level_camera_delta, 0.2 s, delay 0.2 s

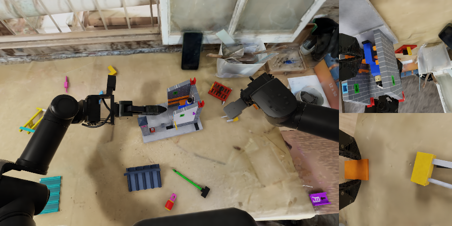R 375 707 360, 43 87 25, -49 -1 87, 38. L -21 648 296, 97 22 11, 24 -95 -22, 0. Camera 718, 0 91 40, 100 0 0

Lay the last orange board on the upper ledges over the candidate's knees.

R499491499499500500486 L490495501497498499516
